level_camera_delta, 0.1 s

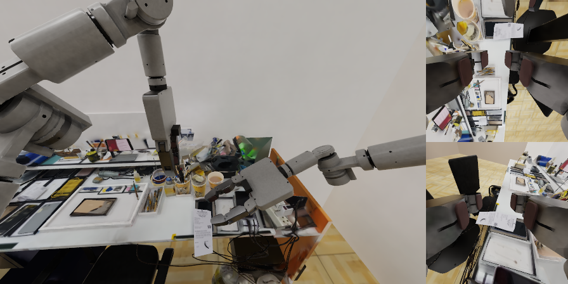R -8 480 345, -87 45 -17, -25 -11 96, 78. L -150 351 426, 1 100 0, 1 0 -100, 49. Base. Camera 635, 0 49 87, 100 1 0

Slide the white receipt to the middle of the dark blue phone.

R499503499499502498459 L500500500500500500499 B500500500
